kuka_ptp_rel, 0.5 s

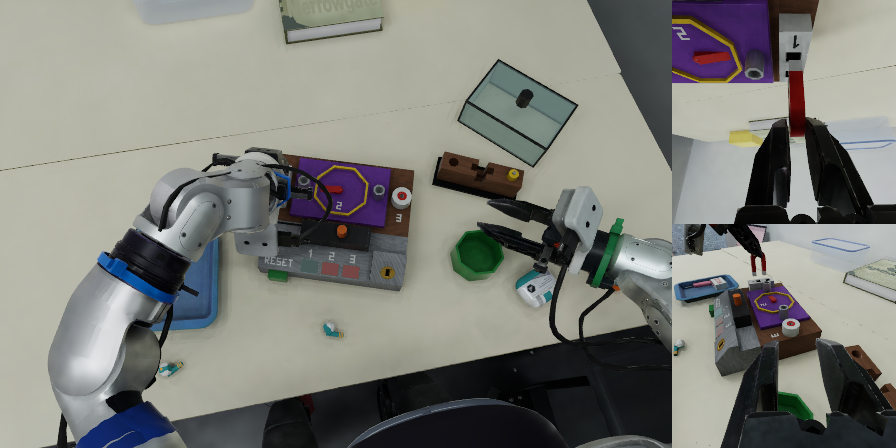R joints 10 -69 -1 -10 57 -5 42, 273 -190 125, 64 73 -26, 75 -66 1, 23. L joints -85 41 -60 20 67 -53 -42, 403 48 122, 58 -21 -79, 35 94 1, 9. Camera 104 41 686, 34 -8 -94, -23 -97 0

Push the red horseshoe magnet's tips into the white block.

R: GRIP(24.3)
L: PTP_REL {A1 0.54, A2 0.24, A3 0.05, A4 -0.41, A5 0.41, A6 0.45, A7 0.46}
L: GRIP(0.0)
